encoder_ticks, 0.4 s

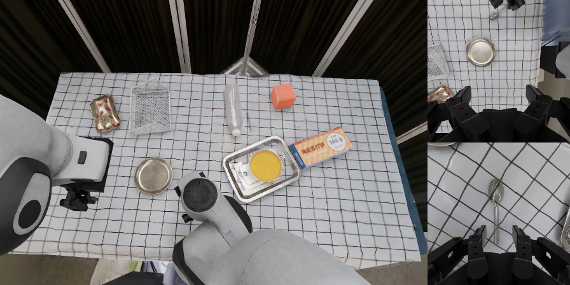R joints 37 6 4 -156 -2 162 -36, 304 13 55, 1 0 -100, 56 -83 0, 42. L joints -1 -42 1 -153 1 113 45, 336 251 318, 3 1 -100, -100 1 -3, 85. Camera 226 -14 857, 37 1 -93, 4 -100 1
2465,2111,2090,270,2022,3897,1635,42,2041,1576,2055,311,2058,3331,2561,85

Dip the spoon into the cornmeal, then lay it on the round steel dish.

2474,2136,2090,287,2021,3898,1652,42,2041,1576,2055,311,2058,3331,2561,85
